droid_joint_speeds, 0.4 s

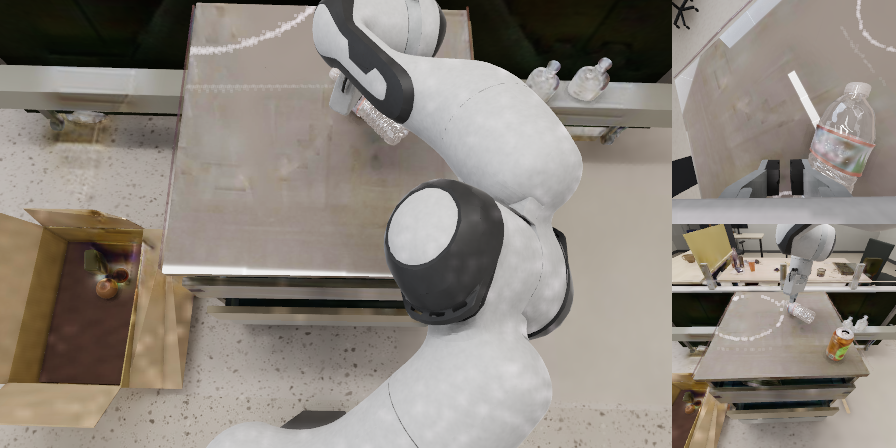R joints -47 61 54 -83 -37 106 -7, 656 -65 113, -24 20 -95, 86 -41 -31, 9. Camera 146 -36 901, 31 0 -95, 1 -100 0

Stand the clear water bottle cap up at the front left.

[0.29, -0.09, -0.25, 0.14, -0.23, 0.14, 0.62, 0.00]
